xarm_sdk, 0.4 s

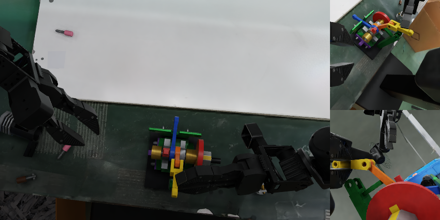R 184 -29 186, -20 97 15, -58 0 -82, 14. L 265 177 229, -32 -46 -83, -65 74 -16, 33. Camera 203 9 893, 18 2 -98, 9 -100 0
right.set_servo_cartesian([184.4, -28.8, 185.9, -79.8, 33.8, 17.5])
right.set_gripper_position(109)
left.set_servo_cartesian([265.2, 176.7, 229.2, -168.9, -32.7, -145.1])
left.set_gripper_position(257)

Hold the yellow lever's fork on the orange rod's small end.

right.set_servo_cartesian([184.4, -28.8, 185.9, -79.8, 33.9, 17.5])
right.set_gripper_position(0)
left.set_servo_cartesian([266.9, 206.2, 233.1, -168.3, -26.5, -162.0])
left.set_gripper_position(266)
